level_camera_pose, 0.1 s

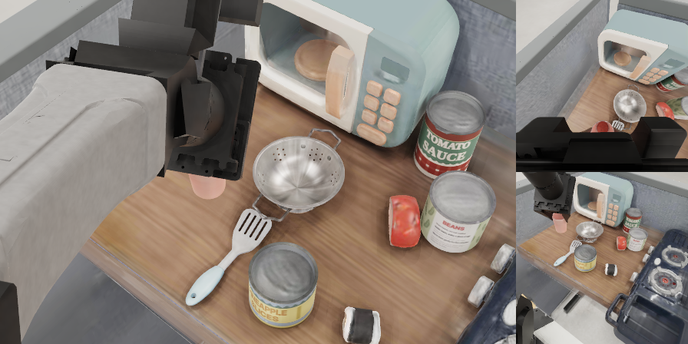R -50 508 395, 13 77 63, 98 1 -21, 40. Camera 615, 0 80 60, 100 0 0
R488627349513577563598501479040

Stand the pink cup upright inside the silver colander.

R502627354522578559594500465039
